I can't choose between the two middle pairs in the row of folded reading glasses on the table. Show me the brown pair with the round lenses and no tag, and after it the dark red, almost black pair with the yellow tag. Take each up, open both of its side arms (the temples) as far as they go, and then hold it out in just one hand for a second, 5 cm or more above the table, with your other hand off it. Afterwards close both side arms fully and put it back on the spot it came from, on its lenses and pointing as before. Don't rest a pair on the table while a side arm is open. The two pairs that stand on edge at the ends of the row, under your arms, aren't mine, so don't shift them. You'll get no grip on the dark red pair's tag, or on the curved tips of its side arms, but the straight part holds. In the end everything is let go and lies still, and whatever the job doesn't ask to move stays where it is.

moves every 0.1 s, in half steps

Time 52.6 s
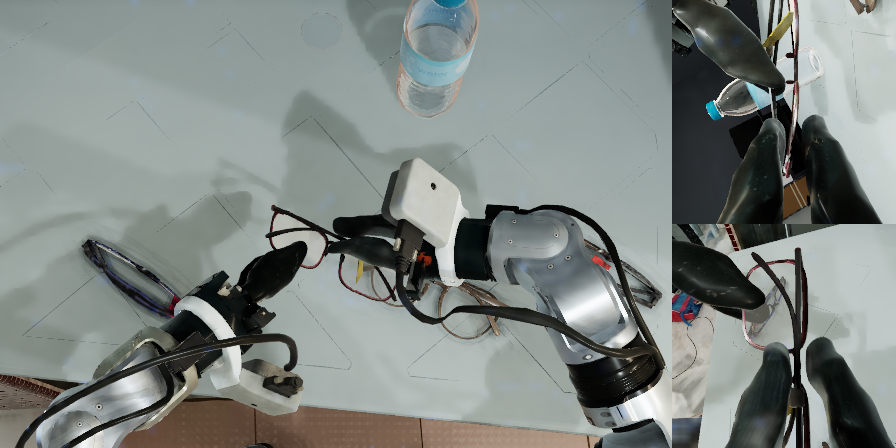C574 R498679297408535519526518595010e559668250 L492678294565536567452588499008e448669222

R500500498500500500522
R500500500500500500516
hold
hold
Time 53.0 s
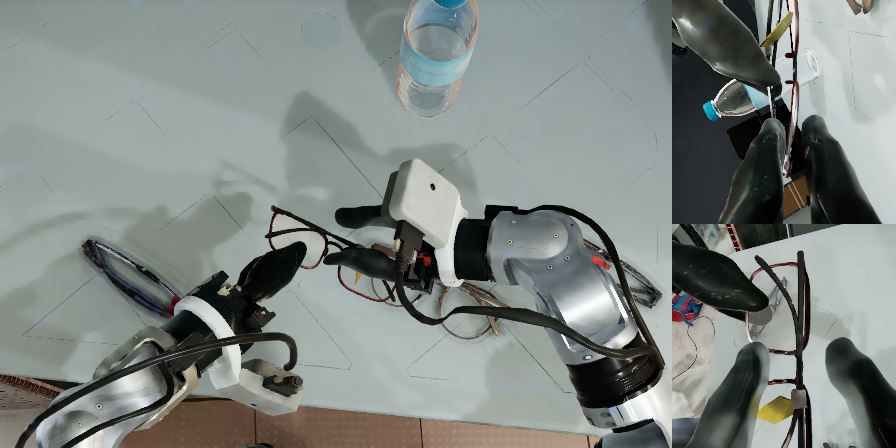C574 R497679297408535518526518595028e559668250 L492679294565536567452588499008e448669223

hold
hold
R525500494501498494500 L500494502505500508493
R547498490501496488500 L496488504508502519493
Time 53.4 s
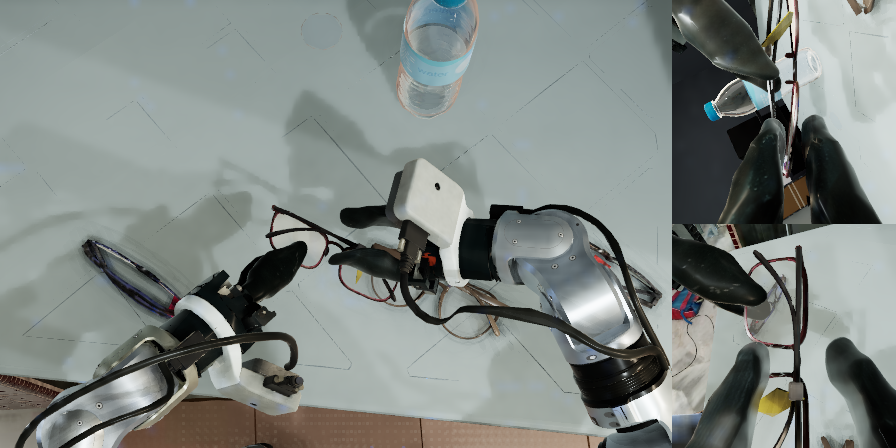C574 R499679297408536518526518595028e559668250 L492678294565537567452588499008e448668223

R539496489501496490500 L496488504508502519493
R531506489500494482500 L494490503510500521493
R529516487496494476500 L496492504510502521493
R531518493498496476500 L494492503508500519493
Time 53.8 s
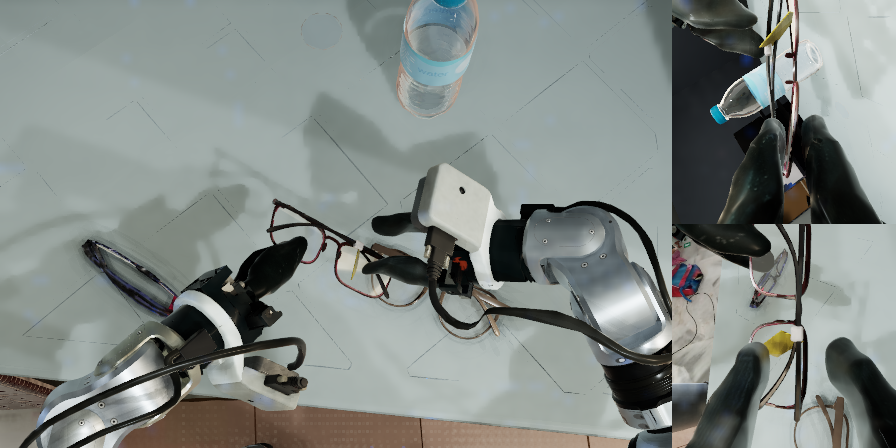C574 R506680295412546514524516596028e564665250 L491676294561540568442581504008e447667224

R520522496500498478490 L493492505508500519493
R516524497500498478490 L494494503508500519493
R514522499500498478494 L494492503508500519493
R512520501500498482500 L494494503507500517493
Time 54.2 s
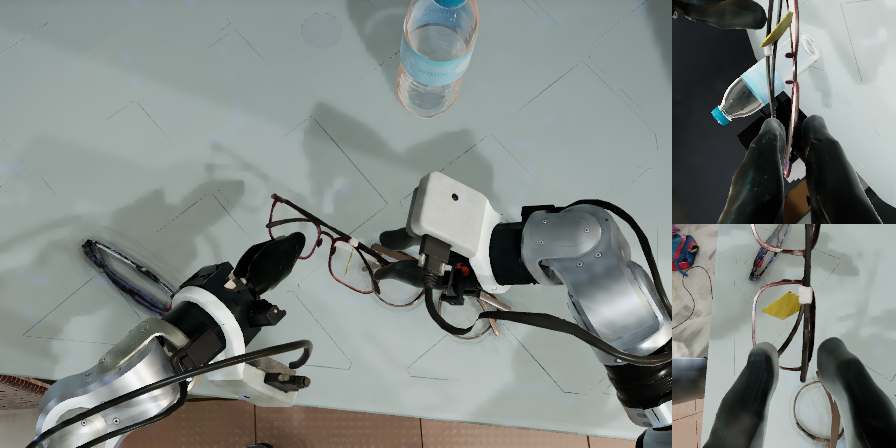C574 R508683294417555512523514596019e565663251 L491675295558543569435576507008e447665225

R508520503501500486500 L496494504507500515493
R508520505501502490500 L494494503507500515493
R503518506503502490500 L494494501507500515493
R501516506503502492500 L494494503507500515493
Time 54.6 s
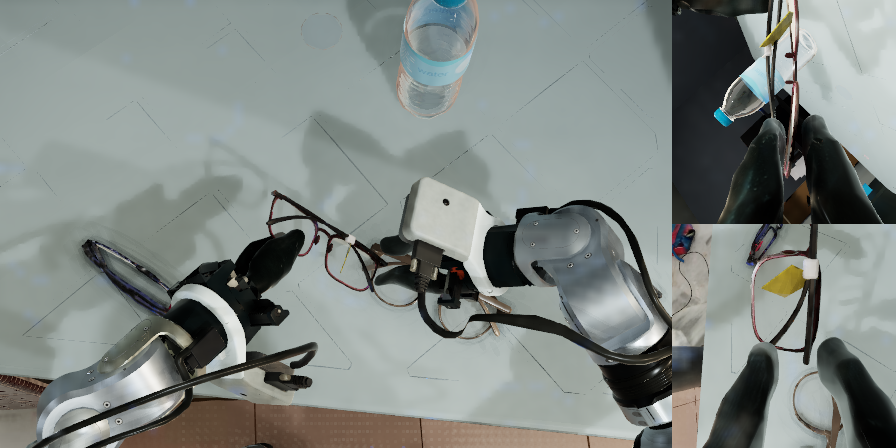C574 R508686293420559511522513597019e565663251 L491674295556545570431571510008e446664226

R501510506 L496498502505500510493
R503504506 L496500502503500506493
R503500506 L494500501
R503500506 L494500501
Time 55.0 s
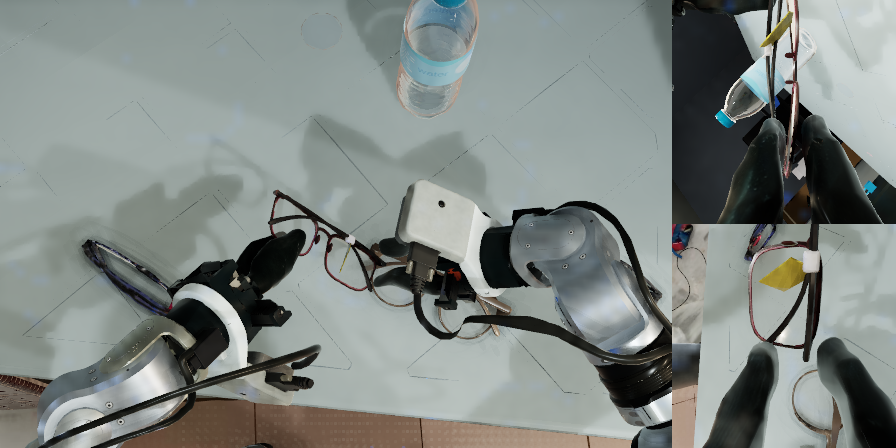C574 R508687293421561511523513597019e565663251 L491673295555545570429569511008e446664226

R503500506 L494500501
R503500506 L496500502
R502500504
hold
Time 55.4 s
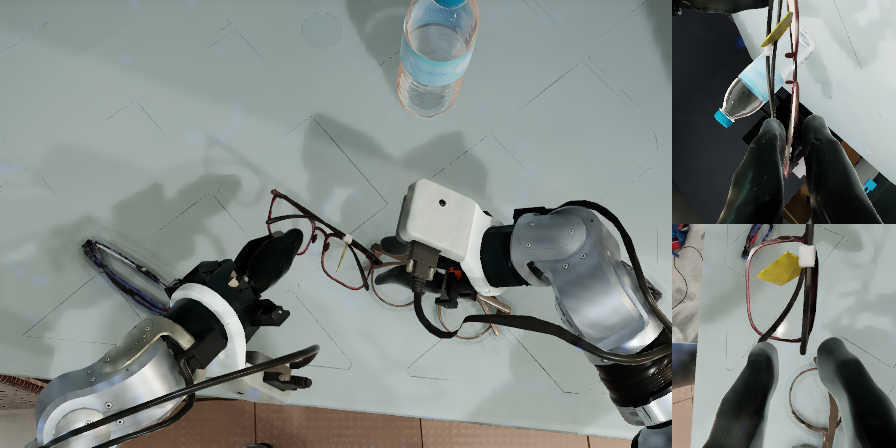C574 R508687294422561512523512597019e564663251 L490674295554545571428568511008e446664226

hold
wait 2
R494504503502500500500
R490512505504502498500
R492512503
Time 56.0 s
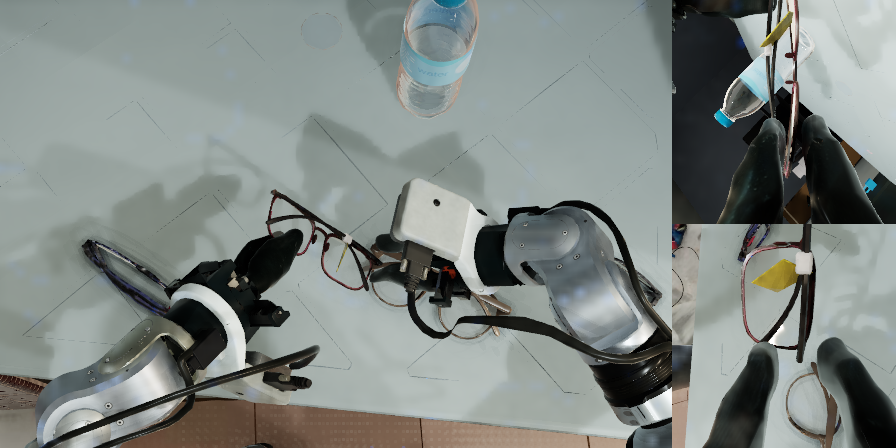C574 R507688294422561513524510597019e564664251 L490674295554545571428568512008e446664226

R496510502
R500508498500500498481
R500508496498500500481
R502506498498500500494
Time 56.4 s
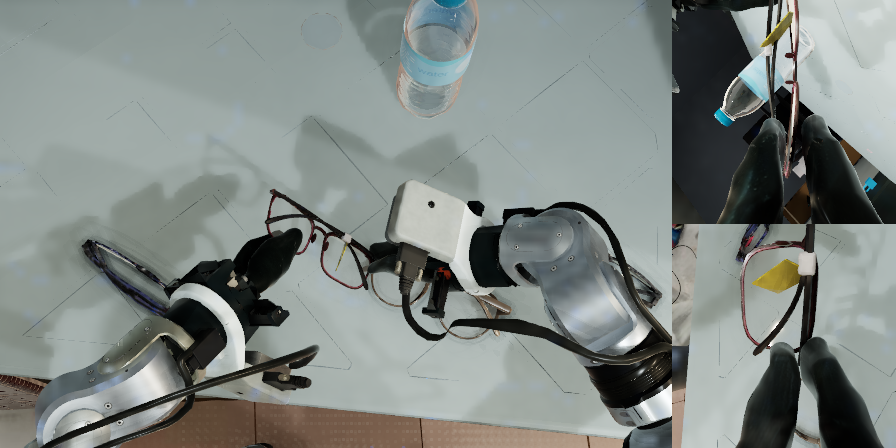C574 R506688294422561513524509597002e563664251 L490674295554545571428568512008e446664226

R502506500
R502506500
R504506500
R506492501501502508499 L498492502499498492493
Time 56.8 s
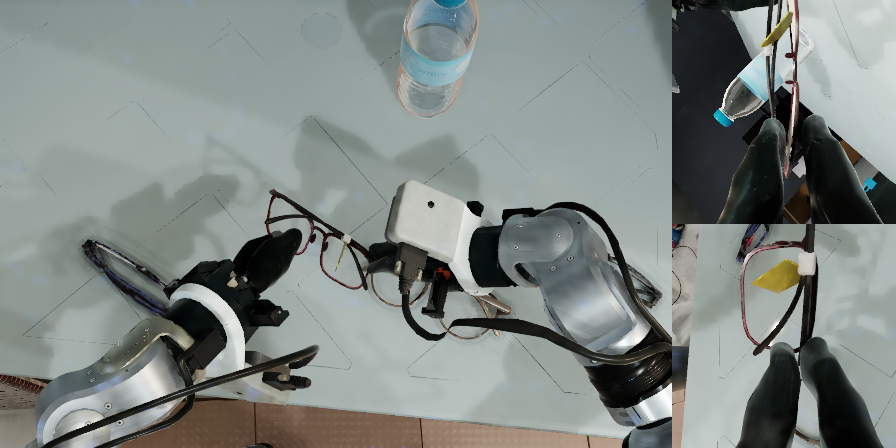C574 R506688294421560513523509597002e563664251 L490674295554546571428568511008e446664226

R508478503505502516499 L496484504497498484493
R511456507509500529499 L492474505496494472493
R511440511513500537499 L489464509495494463493
R511434511514500541499 L489460509496492457493
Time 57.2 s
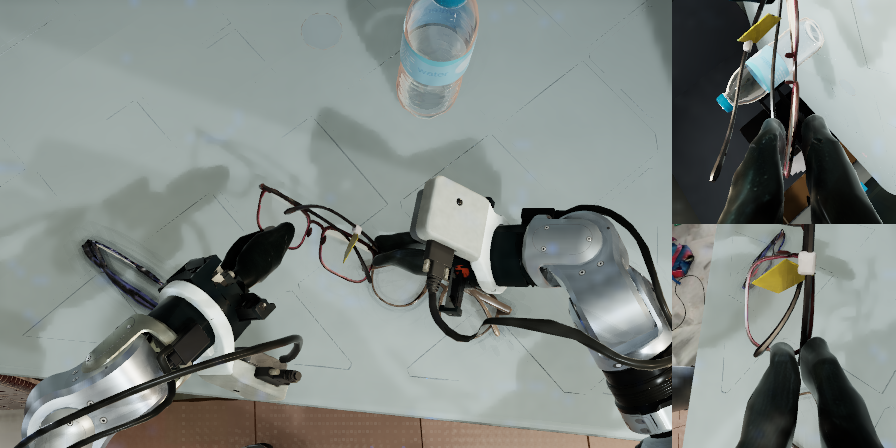C574 R507683295414549515522508597002e565666249 L489671296557541571435576508008e446664225

R513430511514500543499 L489460509494492457493
R511430513514498543499 L489458509496492455493
R511428513514498545499 L489458509496492455493
R507430513512498545499 L491460507496494455493
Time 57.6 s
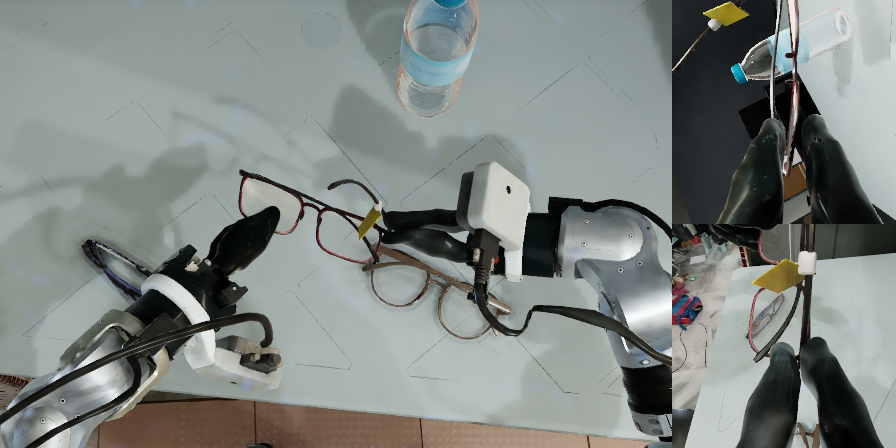C574 R508670297404521518519506598002e566668247 L487665298562528573457590502008e446665224

R507430511512498545499 L491460507496494455493
R505430510510498545499 L493460507496494455493
R505430510510496545499 L493458505496494455493
R501432510510496547499 L493458505496494455493
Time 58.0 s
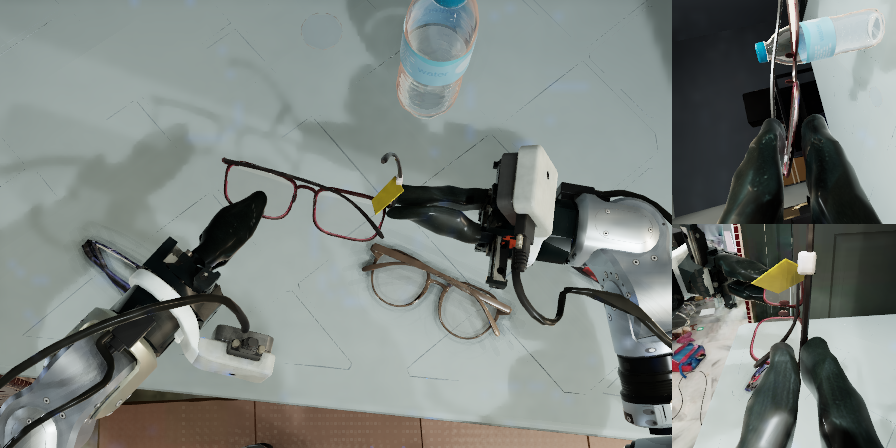C574 R509659299402494517517505598002e563669248 L485659299563516576478598497008e447667224

R499430510510496547499 L493458505496494455493
R499450506507496533499 L498468504497496466493
R500468504504498520499 L500474502498498478493
R502482500503498510516 L502482500501500486493
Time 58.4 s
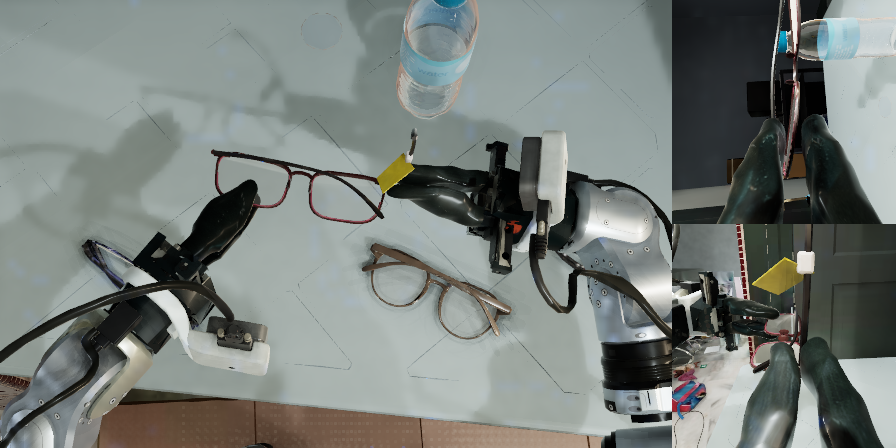C574 R509652301404476516515505599004e560669249 L484656300563509577494600494008e449668224

R502488500501498506516 L502486500503500490493
R500492498502498502511 L502490500503502494493
R496488496 L504498498
R496488496 L504498498
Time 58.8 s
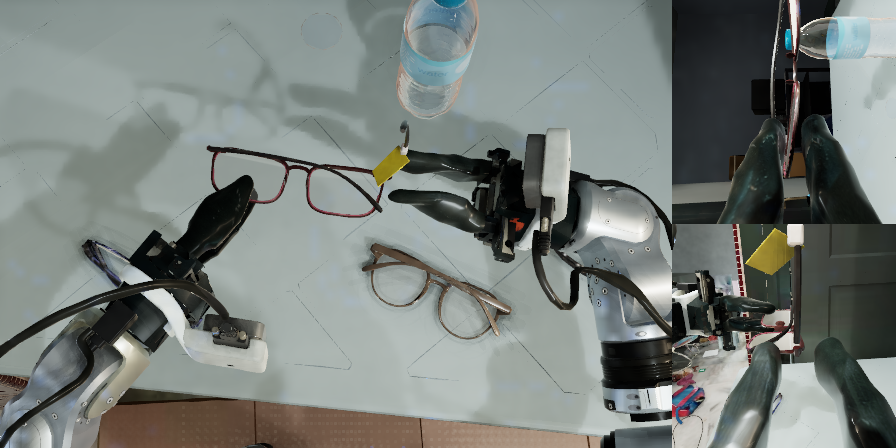C574 R509652301405475517516506599016e560669249 L484654300563506578496600495008e449668224

R497488494
R496490496
R503498492502498496500 L492506497501500508493
R509504489501498490500 L483510492502500518493
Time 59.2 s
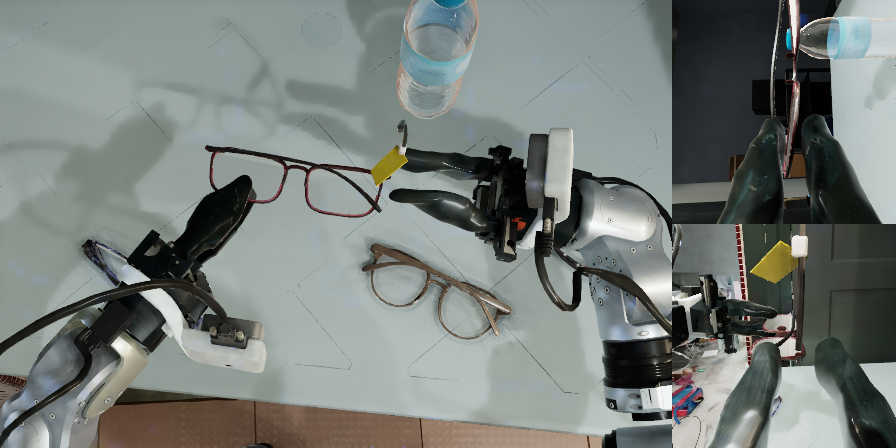C574 R510651301404476516515503599016e560668249 L483654300563506578495600496008e448668224

R513510491499498484500 L471516487505500535493
R515516493496498478500 L463524485508500543493
R512516503496498474500 L461522485510498547493
R507512509497498470500 L465522485510498547493
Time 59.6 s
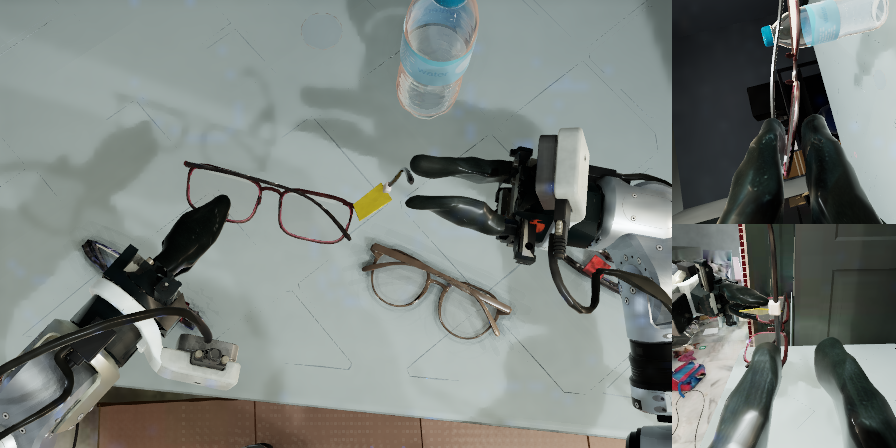C574 R512652300402488514514501599016e564666250 L478657297561518577471596501008e444664221

R501506514497500466500 L471514487512498547493
R499506516495502463500 L477510488512500547493
R493498513497502462500 L481504490514500547493
R489490509497502462500 L485502493514498547493
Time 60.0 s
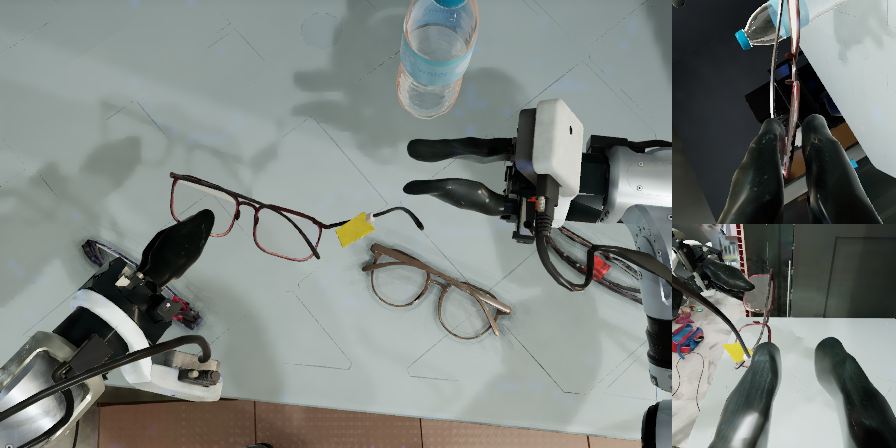C574 R511650302401508514514498599016e565658253 L475658295556528578447584508008e441660220

R480484502497504462500 L494494497514498547493
R472480494499506462500 L500490500516498548493
R457484486501508468500 L512482505516498546493
R449490485502508474500 L519480510516496542493
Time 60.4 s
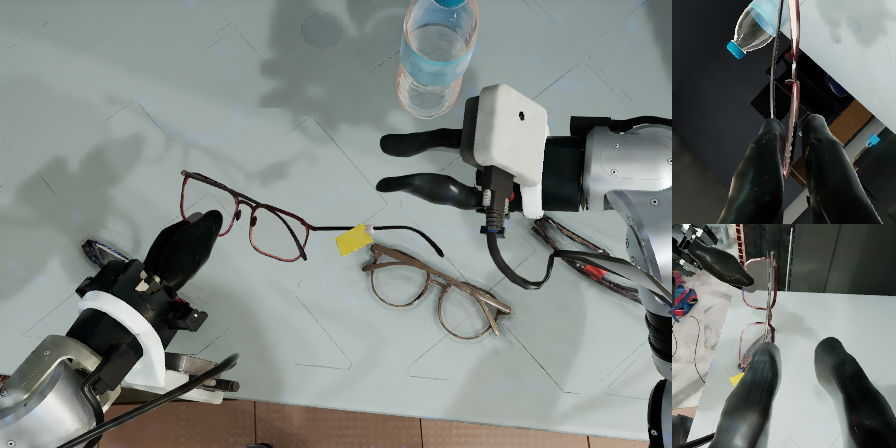C574 R505645300405528515514493599016e563651257 L477655294548534581427567516008e440657221

R463498491501506484500 L513484509511496529493
R468506499503506494500 L509488509508496521493
R469514507502506498500 L509490509505496516493
R465514505504504500500 L509486511507496515493
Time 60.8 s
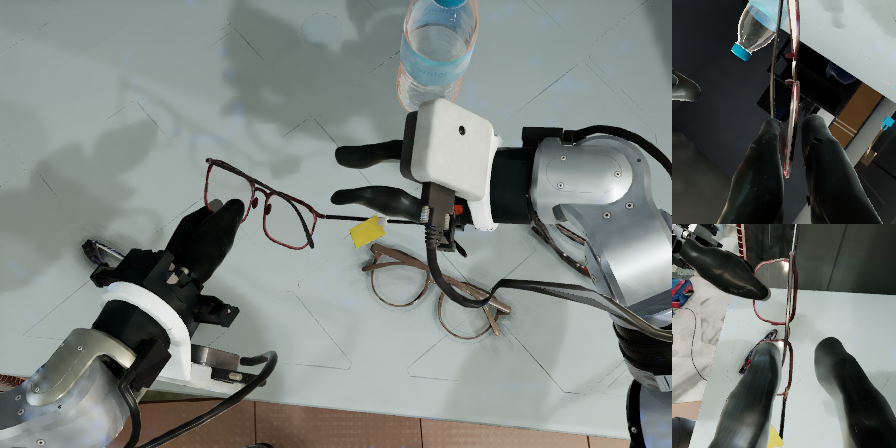C574 R498645299406531516514491599016e560650258 L480652296545535582420556520008e441655224

R473514508502506500500 L507490511505496512493
R485508509 L501496508503496508493
R489508509 L499498508503496506493
R491510511502504500500 L499498506504496504493
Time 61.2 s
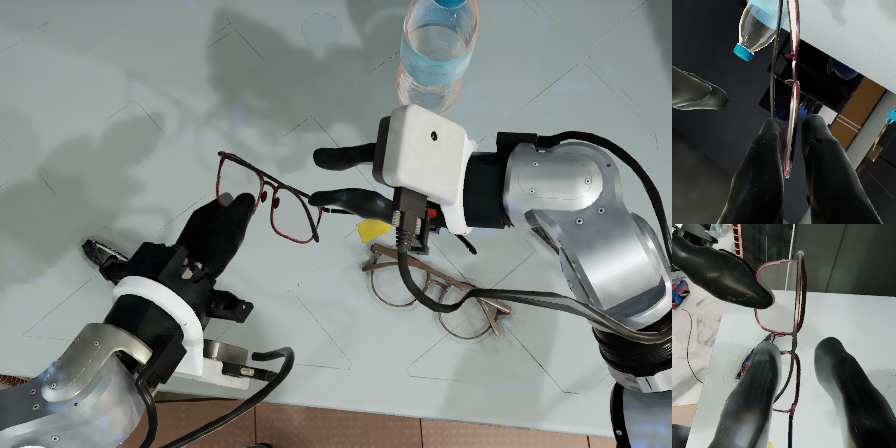C574 R494647299407531518515490598016e558652258 L482651296543535583417553521008e441655226

R487512511 L499494508504496504493
R489512513502504502500 L499492506503496506493
R489512513502504504500 L499494508503496506493
R491512511 L499496506502496504493
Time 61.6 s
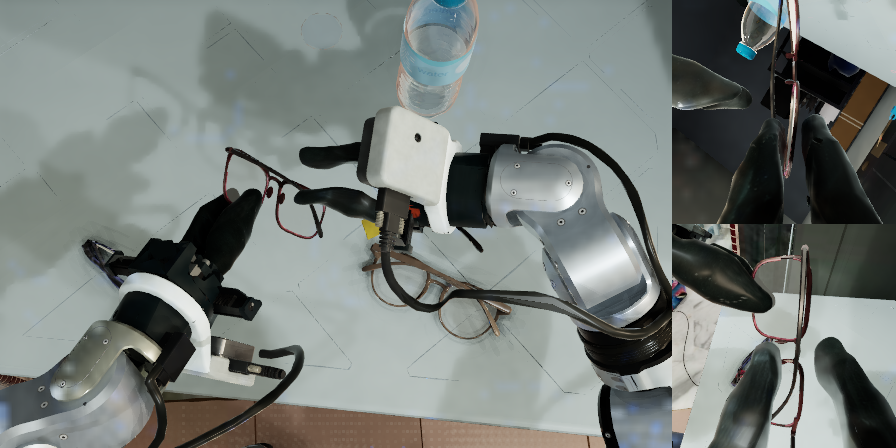C574 R491648300406529519516489598016e556653258 L483650297543535583416550522008e442654227

R495508510 L497498506
R499504508 L495498506
R501504506 L495500506
R501504506 L493498505
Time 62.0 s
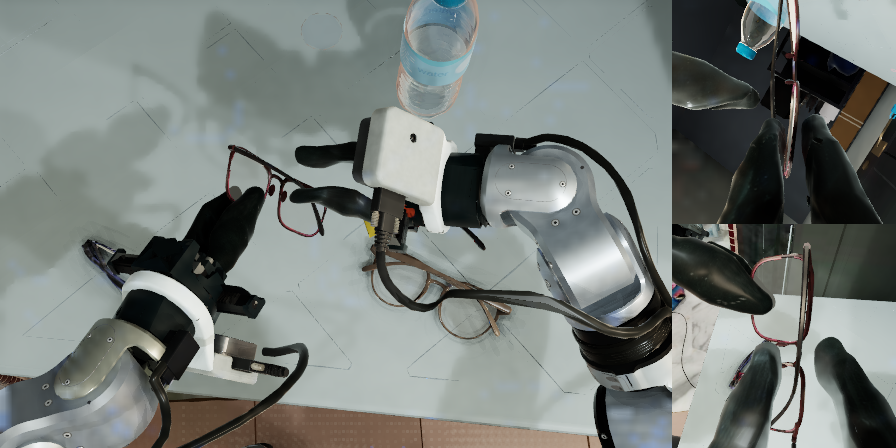C574 R491649300406528519516489598016e555653258 L484650297542535584416550521008e442654228

R501504506 L494500503
R501504506 L494500503
R502502504 L494500503
L496500504
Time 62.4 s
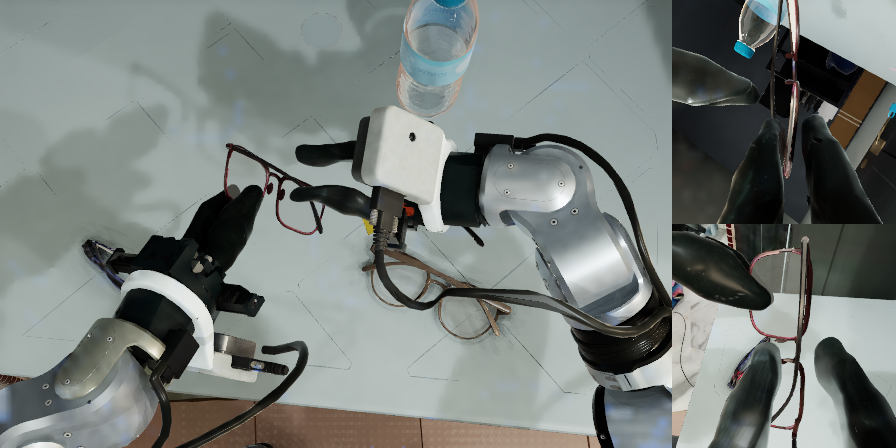C574 R491649301406529520517489598016e555653258 L483650297541535584416550521008e442654228

hold
hold
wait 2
R486506505
R471510511
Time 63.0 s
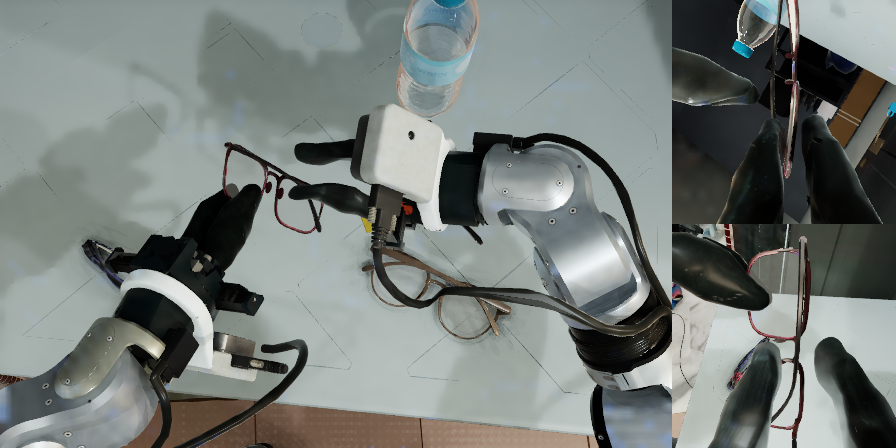C574 R490650301406528520517490598016e555653258 L483650298541535584415549520008e442654228

R473510512
R481506508
R492502505
R494500501
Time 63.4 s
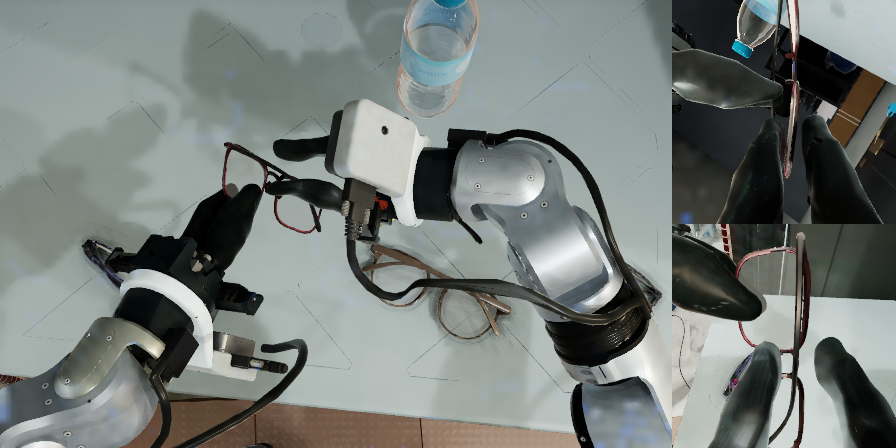C574 R487651303406528520518490598016e551653258 L483650298541535584415549520008e442654228

R496498500502500498484
R496498500502500498484
R496498498502498498495
R496498496
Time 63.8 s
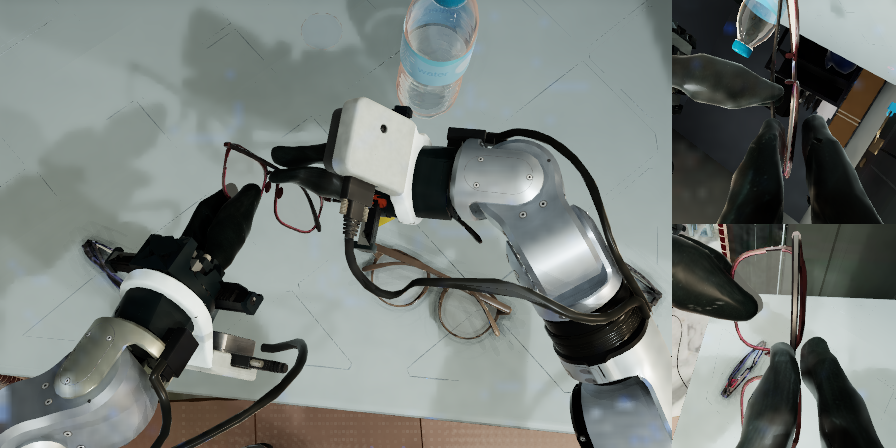C574 R487651303407529521519490598002e551653258 L483650298541535584415549520008e442654228

R496498498
R498498498
R498494496501498494499 L496498498503498510493
R499492494501500490499 L494498495506498519493
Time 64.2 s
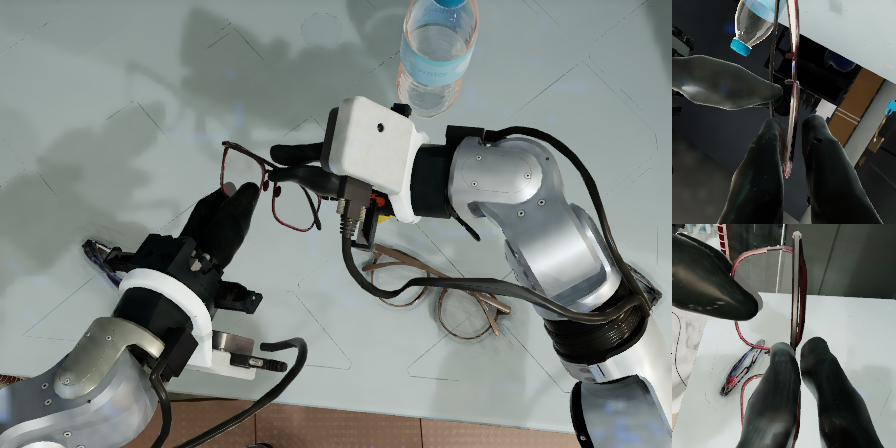C574 R486651303407531521518488598002e551652259 L482650298539535585414547520008e442654228

R501488490501500486499 L488498495509494531493
R503490488500500482499 L487500493511494539493
R505490488500500480499 L485500493510494543493
R505492488498502478499 L485502493510492545493
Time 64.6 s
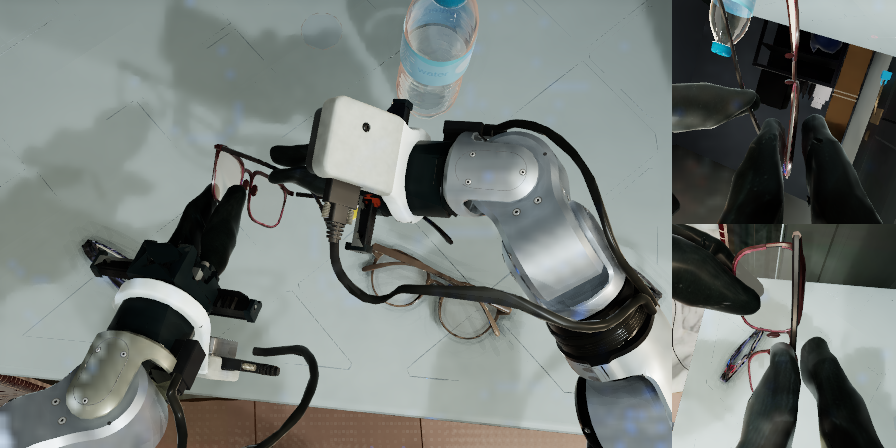C574 R487648302411540522517485597002e551647260 L479648297528537589405526519008e441651228

R507494489498502478499 L487504493510492545493
R507494489500502480499 L485506493510492543493
R505498486500502480499 L485508493510494543493
R505498488500502480499 L485508493510492545493
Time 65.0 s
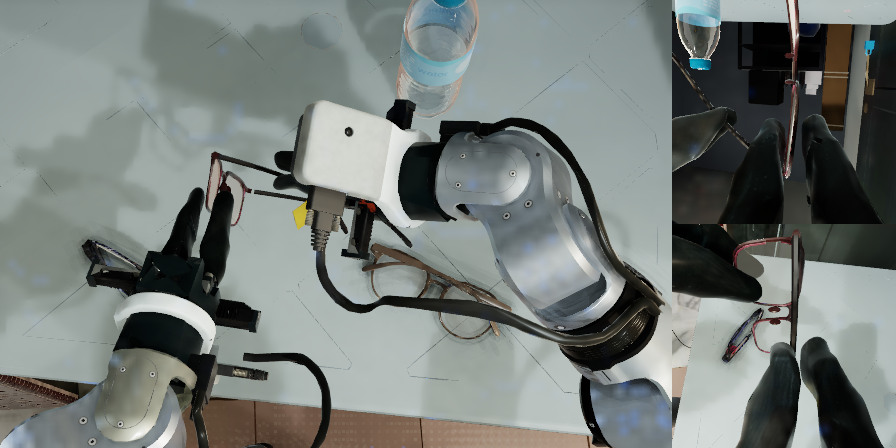C574 R488647300418551524517481597002e550642260 L477648296514535592401500515008e440648228

R505496488500504480499 L485506493512492545493
R503498488500504480499 L485508493510492545493
R503500488500504480499 L484510495510492545493
R503502488500504482499 L484512495510492545493
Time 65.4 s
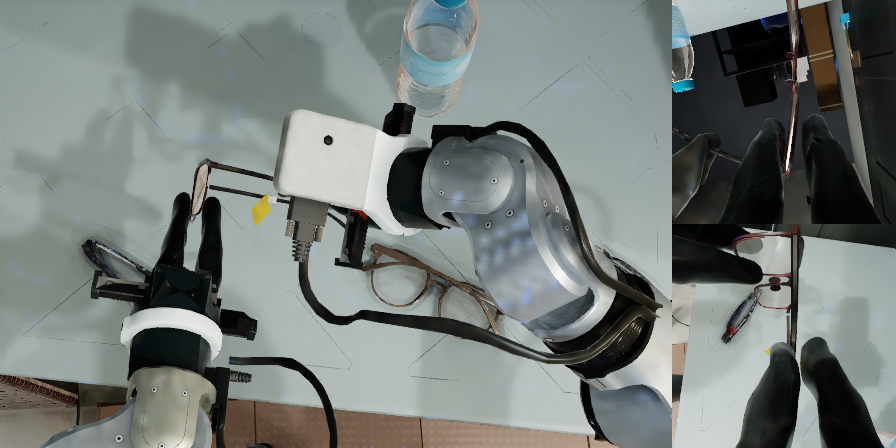C574 R489647299426561527517478596002e549637260 L474648295501530595404474509008e440647228

R499502488500504482499 L482512494510492545493
R499502488498506482499 L482512494510492545493
R499502490498506482499 L482512494510492545493
R499504490498506482499 L482516494510492545493
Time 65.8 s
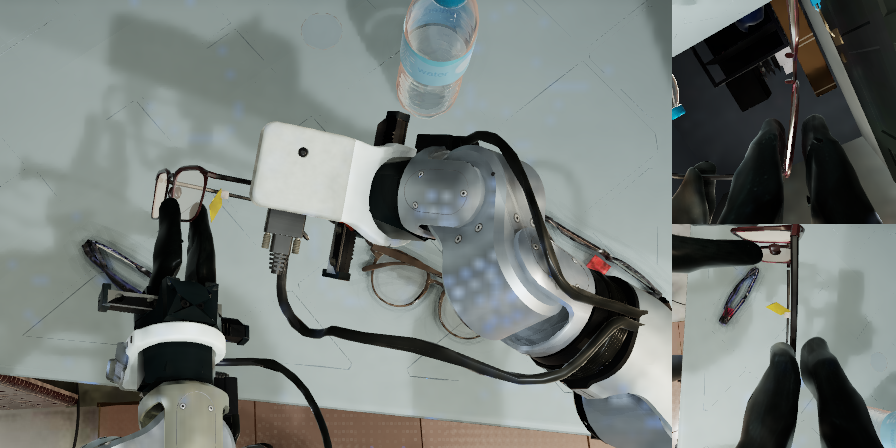C574 R489647297435569530518475595002e547633260 L471649294490522597413451502008e440646229

R497504492499504488499 L486514495505494535493
R497502494499504492499 L490514497502496524493
R497498494498502498515 L490514499499496516493
R497494494498500500515 L492512499499498510493
